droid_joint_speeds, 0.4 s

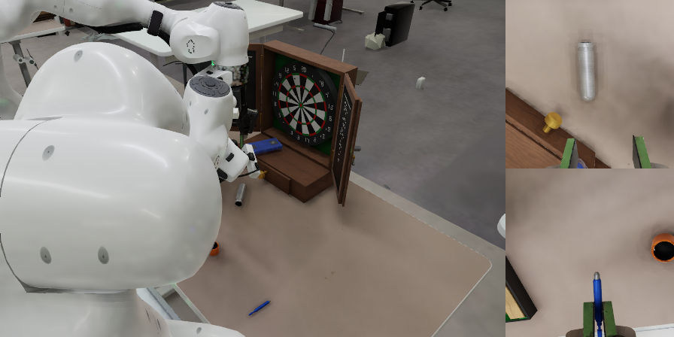R joints 42 -26 2 -156 18 144 57, 292 -84 127, 6 31 -95, -38 -87 -31, 5. L joints -50 11 14 -103 -7 114 105, 477 22 160, -5 -5 -100, -69 73 0, 47. Camera -81 -697 720, 54 61 -58, 75 -66 0

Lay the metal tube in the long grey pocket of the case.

[0.02, -0.24, -0.22, -0.05, 0.24, -0.14, -0.16, 1.00, -0.04, 0.17, -0.02, -0.05, 0.06, 0.22, -0.02, 0.44]
